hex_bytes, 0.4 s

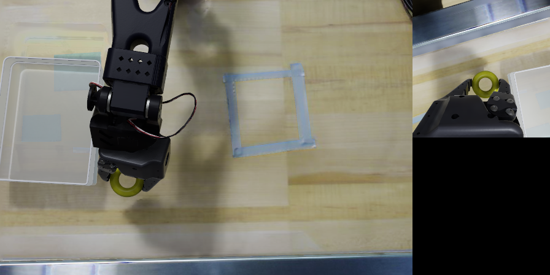R -92 627 68, -8 93 -36, -97 2 25, 38. Camera 702, -1 98 18, 100 1 0

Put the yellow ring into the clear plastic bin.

7FF8027FA8068337FBDA0
